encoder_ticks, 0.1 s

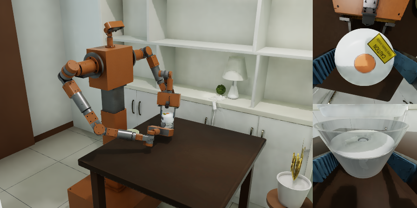R joints 131 -92 -142 -47 104 62 -93, 364 140 26, -19 92 -34, 98 20 0, 86. L joints -115 -86 142 -127 -32 123 0, 360 164 130, 5 -20 -98, -95 -30 1, 87. Camera 1332 -1416 890, -53 78 -34, 83 56 0
3539,1002,436,1515,3232,2755,990,86,745,1071,3666,604,1684,3451,2046,87

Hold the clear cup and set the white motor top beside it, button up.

3539,1002,436,1515,3232,2755,990,72,730,1087,3623,571,1641,3479,2042,74
